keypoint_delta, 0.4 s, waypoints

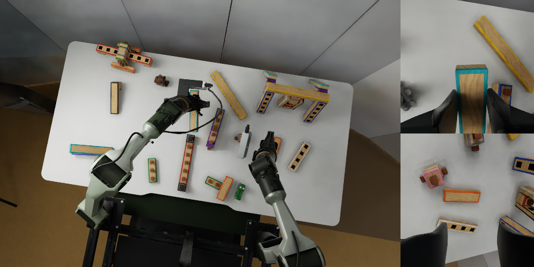R 231 1104 58, 26 93 25, 15 -29 95, 46. L -24 1166 258, 29 89 37, 96 -26 -13, 31. Camera 1295, 0 99 11, 100 0 0

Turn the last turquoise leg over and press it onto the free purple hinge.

R462514522540490500490499510 L510501503476502511536488501
